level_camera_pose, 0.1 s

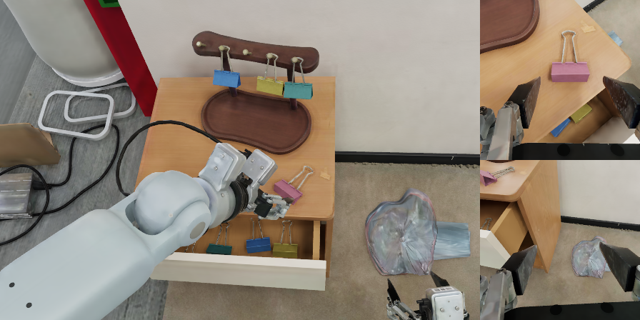R 175 817 225, -11 56 82, 99 0 13, 70. L -38 789 390, 43 79 45, 73 -1 -68, 67. Camera 1285, -12 86 50, 99 13 0
R544704306489556582599500513070 L490697347543579545573499432067

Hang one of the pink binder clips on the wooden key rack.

R540703308490559580599501513062 L493702350543579544573499432068
